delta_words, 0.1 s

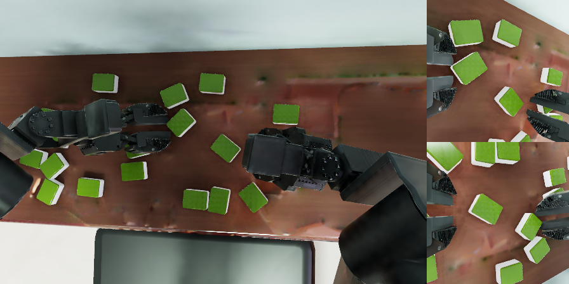R -42 695 10, -56 82 11, 18 0 98, 16. L -226 694 59, 57 82 8, 15 -1 -99, 16. Camera 715, -18 98 4, 98 18 0

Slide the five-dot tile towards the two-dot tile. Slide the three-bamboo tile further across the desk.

R right 1 up 1 near 2 tipaway 0 close 1 L left 2 down 1 near 1 tipaway 0 close 1
